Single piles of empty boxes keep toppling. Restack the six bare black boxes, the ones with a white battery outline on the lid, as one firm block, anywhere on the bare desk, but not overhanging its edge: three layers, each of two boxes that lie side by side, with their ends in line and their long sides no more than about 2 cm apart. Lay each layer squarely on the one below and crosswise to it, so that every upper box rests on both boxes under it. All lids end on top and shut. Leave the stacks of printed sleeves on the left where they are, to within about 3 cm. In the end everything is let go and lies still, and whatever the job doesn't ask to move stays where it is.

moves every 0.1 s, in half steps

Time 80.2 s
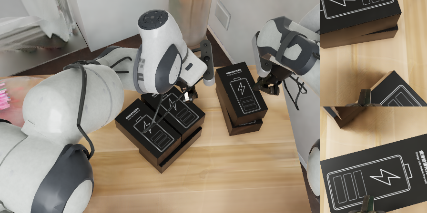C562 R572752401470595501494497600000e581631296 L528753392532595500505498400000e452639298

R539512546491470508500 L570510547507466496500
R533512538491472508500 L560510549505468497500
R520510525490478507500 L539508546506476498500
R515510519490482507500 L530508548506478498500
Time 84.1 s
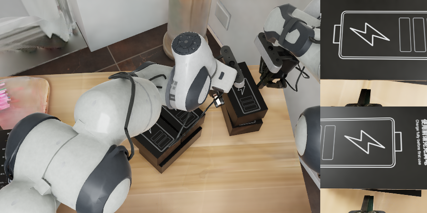C562 R578768411467593487469502595000e585649315 L548768401534593512531501405000e465653305

R454504490503502505500 L561494515504504492500
R458500488 L553494510503502493500
R453498481501502504500 L551494507503502493500
R453482474498502504500 L543478500501500494500
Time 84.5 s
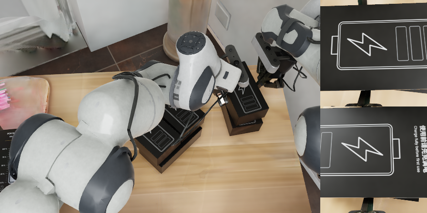C562 R577769411467593487468501595000e585649315 L550768401534593512530502405000e466654305

R453466466496502501500 L539464493
R450436462497504499500 L535434491499502496500
R446408457497506499500 L528408488501506494500
R425388439498520501500 L506386477500518493500
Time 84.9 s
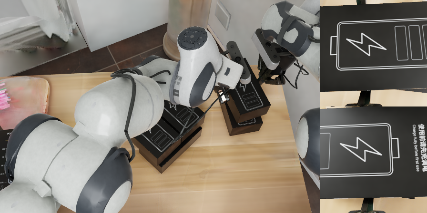C562 R577762411469594489470501595000e584645312 L550762401533593512529502404000e464651304

R405378424501532502500 L484376470499530488500
R410408424499528503500 L488406467499528488500
R402430416501530504500 L483428461498532487500
R402450412501534504500 L483446454497536485500
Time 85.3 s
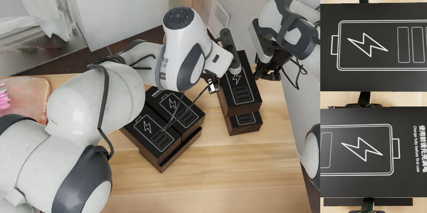C562 R569748406469595494483501599000e582635301 L541749400534594508517502401000e457644300

R409466419501534504500 L492460452497536485500
R402470416502538503500 L486462451497538485500
R397468415503540501500 L482462449496542483500
R403470421503536501500 L491464451496538483500
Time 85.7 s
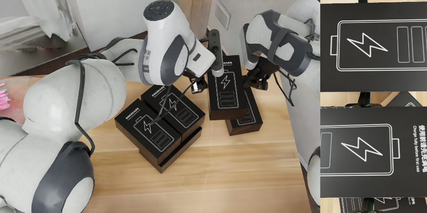C562 R561745398471596499500501600000e580628291 L532746396536593501500501400000e451640299

R399470419506538501500 L489466447496540483500
R398474417504540499500 L492468445496542483500
R408478425504536499500 L500472447496538483500
R404480425506538501500 L498474443495540482500
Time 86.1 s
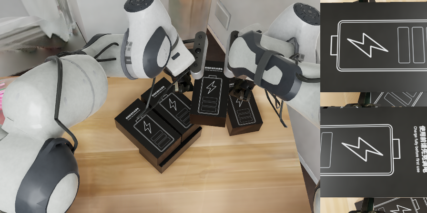C562 R551742389473596505518500598000e578623281 L522744393536593493482500402000e446637298

R401480425507540500500 L497476442495544482500
R410482435508536502500 L506476445495538482500
R406484433508538502500 L505480443493542483500
R405484434507540503500 L505482443492546484500
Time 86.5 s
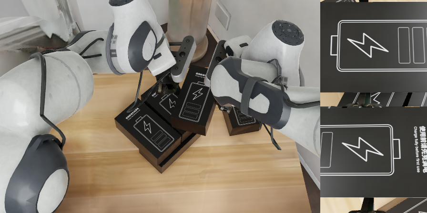C562 R541742381477597509536499593000e577621273 L514744390535593485464499407000e443636298

R420484446507534503500 L516482448492538484500
R414486447509536503500 L515488451490540482500
R410486450511540505500 L514494452490544482500
R419488458511534505500 L521494457489540483500
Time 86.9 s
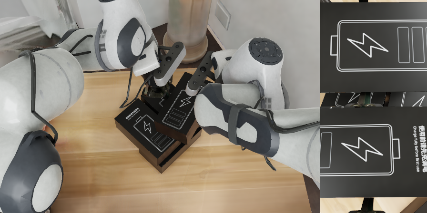C562 R531742372480597513551499586000e577619267 L506745386533592477448498415000e440636298

R415490461511534505500 L517500454489540483500
R419492466511534505500 L520504455489540483500
R433492475511528505500 L528502459489534483500
R438500487510524508500 L531504460490528485500
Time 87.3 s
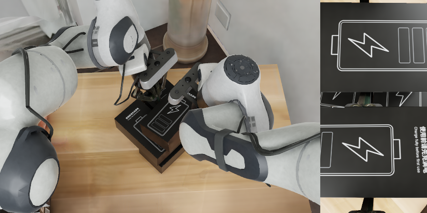C562 R523744366484598515563499577000e576619264 L501748383531591471436497423000e438637300

R446506498510520508500 L537504463490524485500
R450506505509516506500 L541502465490522485500
R456508510509512506500 L544504465491518487500
R457512515510510508500 L545508467491514487500
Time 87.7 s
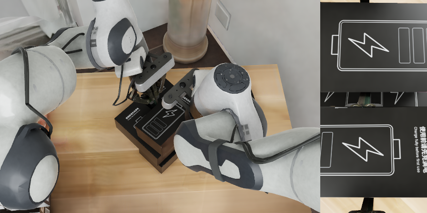C562 R520746363485598515568499573000e575619264 L499750382529590468431497427000e438638301

R462508519510508508500 L548504470492512488500
R471506517510506508500 L545498474494510487500
R478502517507504507500 L544494480495508486500
R484498516507504507500 L542490484495506486500
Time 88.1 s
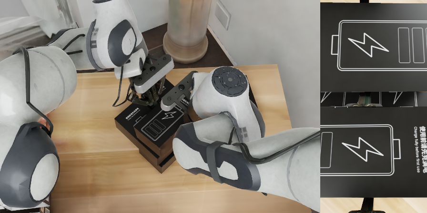C562 R520748363485598515569499572000e575619265 L499751382529590467430497428000e438639302

R489498512507504507500 L537488487497504488500
R494500509506504508500 L534488489498504487500
R494500509506504508500 L534488489498504487500
R494500509506504508500 L534490489497504488500
R494500509506504508500 L534490489497504488500
R494500509506504508500 L534490489497504488500
R493498507504502507500 L534490489497504488500
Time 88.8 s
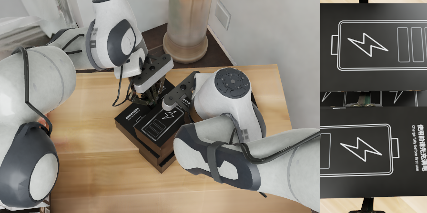C562 R520748363484597517570500571000e575619265 L499751382529590468431497428000e438639302

R493498504 L534490489497504488500
R492496506 L533490488497504488500
R490494507 L530494487496502491500
R490492507 L528496488496502491500
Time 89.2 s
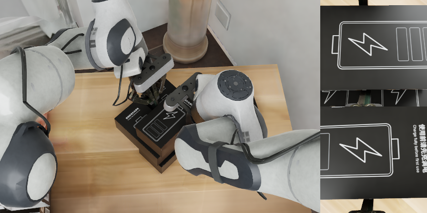C562 R520749363483597517571500571000e575619265 L499750382530590468430498429000e437639302

R488492508 L528496488496502491500
R488492508 L528496488496502491500
R488492508 L528496488496502491500
R488492508 L528496488496502491500
R488492508 L528496488496502491500
R488492508 L527496487496500491500
R488492508 L527496487494500492500
R488492508 L527496487494500492500
R490492507 L527496487494502492500
R483492514506498501500 L537498480492502488500
R476492521506498501500 L548498475489502483500
R477496520507498503500 L551502475488502482500
R481500522507498503500 L553506474488502482500
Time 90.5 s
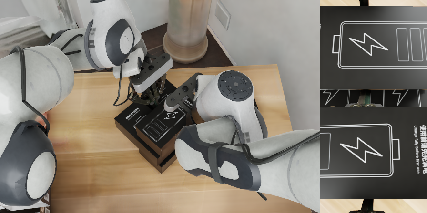C562 R521749363483597517570500571000e575619265 L500751382533589467430499429000e437639302

R482506520505498504500 L550512478490502485500
R483510518 L548516482494502487500
R487510513502500503500 L540514488495502489500
R491510508 L530510491496500491500
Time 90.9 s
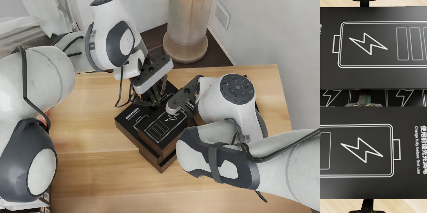C562 R522752363483597517570500571000e574619266 L501753382534588466430500429000e436641304

R511510488500500500500 L505506511499498491500
R531512471498500497500 L481504530501498494500
R546514457495500496500 L466504542502498496500
R544506458495500496500 L461498543
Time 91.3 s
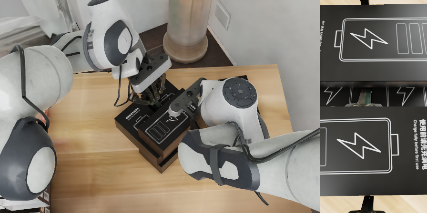C562 R524754362483597517571500571000e575619266 L500753384536587467430501428000e436641304

R539494461495500496500 L464494536503498501500
R526466470 L472476523502500503500
R516444474 L480458513502502506500
R533424488497490499500 L496438512503496508500
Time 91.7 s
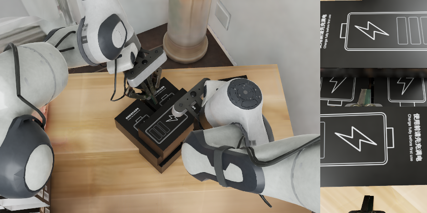C562 R525751361483597518571499571000e576619264 L498750386536587467431502428000e435641304

R549412501499482503500 L509422513505486511500
R569422521501474504500 L526432514507476514500
R581440530502470506500 L538444513507470514500
R578460529500470507500 L541462514509470513500
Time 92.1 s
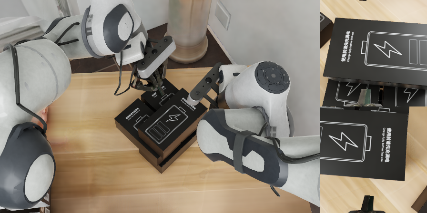C562 R534740367477595521562498578000e580618258 L504740388536589473438500421000e437638301

R576478533500466507500 L541480518509468513500
R571486537498464508500 L538492517510464515500
R562492535498466508500 L533498516508466516500
R562500542497466509500 L528500517508466516500
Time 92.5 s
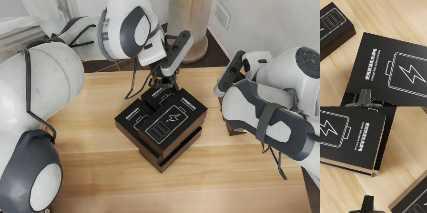C562 R545736374470593521549497587000e583618260 L513738390536591480452500412000e441637299

R565506546497464509500 L528500520510464518500
R562510545494466509500 L520500523510466518500
R565516550494464509500 L523504523511464519500
R566518552495464511500 L526506524509464520500
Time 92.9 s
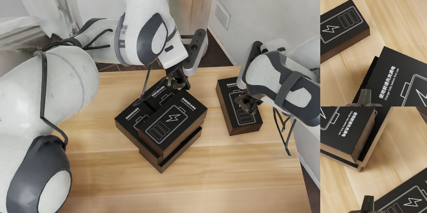C562 R555736381463591517533496594000e583619267 L521738391532594488467499406000e445637298

R560518549493466512500 L524506525508466519500
R562524552493464512500 L531512528508466519500
R561528555492464513500 L535516534507464517500
R557530553492464513500 L536520539508466516500
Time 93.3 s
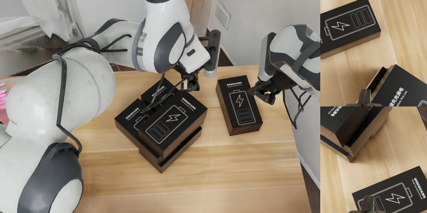C562 R565739390456589511517496598000e582622279 L528739391526596494484498401000e449638297

R557538553492466513500 L541532542507466514500
R557546553492464513500 L545542545506466515500
R556550551491466516500 L546546546506466515500
R554560548491466516500 L547558548506468515500
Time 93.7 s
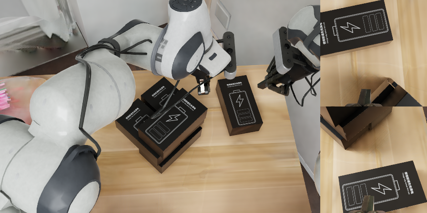C562 R574745398451587504501496600000e582630293 L535744392521598497500497400000e455642299

R551568547490468514500 L545566549506470515500
R546572544490470514500 L542570549506472513500
R535576537490474514500 L536576546506476513500
R526574528490478514500 L526576545507480510500
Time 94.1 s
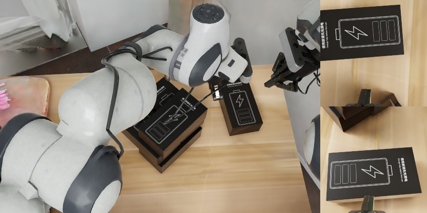C562 R581756405448585496488497599000e585640307 L543755394516599499513497401000e462649303

R520566518491484511500 L517568544507484510500
R511544509491488511500 L508548540507490507500
R506532501492492510500 L502538539507492507500
R502522496492494510500 L497530536509494506500
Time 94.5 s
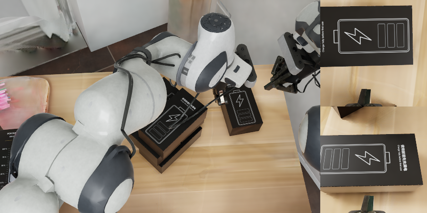C562 R583765408447585493483498598000e587648315 L546763395514599499518496402000e466655306

R503518493492494510500 L496528534509496506500
R502516492492496510500 L497528531509496506500
R503514491492496510500 L496524529508496504500
R502514489491496508500 L496522529508496504500
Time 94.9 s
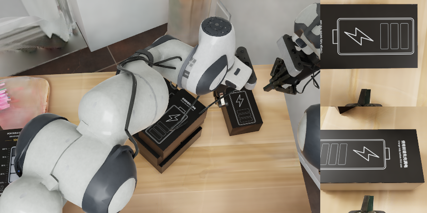C562 R584768409447584492481498598000e587651317 L546767396514599499519496402000e467657307

R501514487491498508500 L494522531508498504500
R499514488491498508500 L493522529509498506500
R499512488494498509500 L493522529509498506500
R500508490494498509500 L493516529509498506500
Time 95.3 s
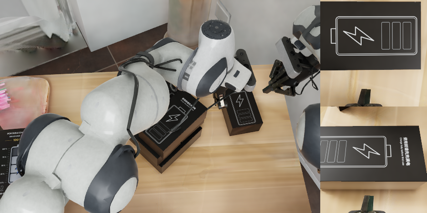C562 R584771408447584491481498598000e587652318 L546769396514599499519496402000e467659307

R502502489494498509500 L493510529508498504500
R503498491493500507500 L493504529508498504500
R500496490493500507500 L491502530508498504500
R500496490493500507500 L493502529508498504500
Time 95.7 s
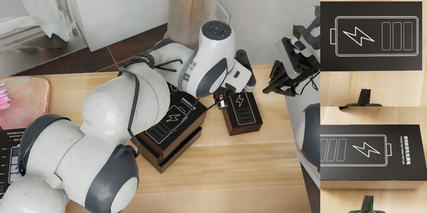C562 R584771409446584491481498598000e588653318 L546770396514599499519497402000e468659308

R499496488493500507500 L492504527508498504500
R502498489494500506500 L494504523508498504500
R503498491495500503500 L497504517505498504500
R501498494 L500502507
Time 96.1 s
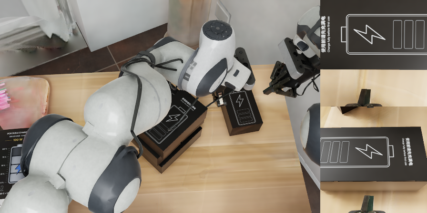C562 R584771407444582490481499598000e589653318 L545770399512599502520500402000e468660308

hold
hold
hold
R502502496 L496500498
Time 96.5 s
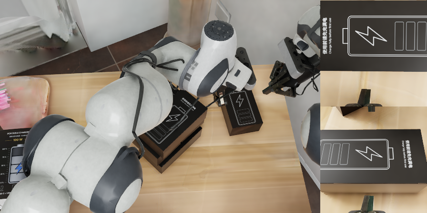C562 R583771408443582489480499598000e590653318 L546770400512599503520501402000e469661308

R503502498
R505502497
R505502497
R503502498
